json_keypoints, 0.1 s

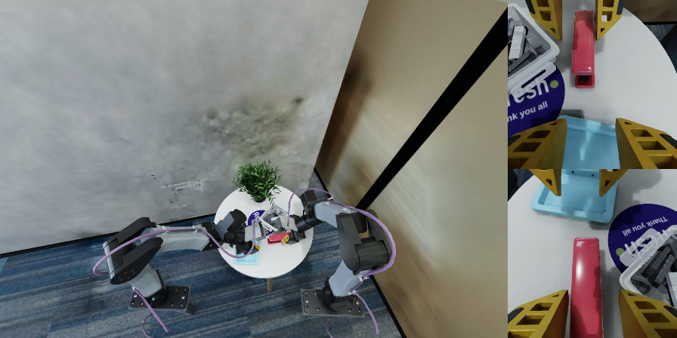R 233 -147 38, -13 69 -71, 98 20 2, 40. L 196 -38 49, 12 -69 -71, -98 -19 2, 39. Camera -110 -50 884, 64 3 -77, 3 -100 -2
{"right": {"points": [249.1, -229.5, 123.3, 203.8, -152.9, 37.4, 262.7, -140.6, 38.4]}, "left": {"points": [182.1, 45.0, 135.0, 167.4, -43.5, 50.0, 225.1, -32.1, 48.6]}}

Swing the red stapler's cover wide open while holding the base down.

{"right": {"points": [246.7, -232.3, 108.8, 196.9, -147.3, 34.0, 255.9, -134.6, 33.5]}, "left": {"points": [191.0, 30.4, 140.5, 180.1, -61.0, 58.2, 236.8, -48.9, 57.7]}}
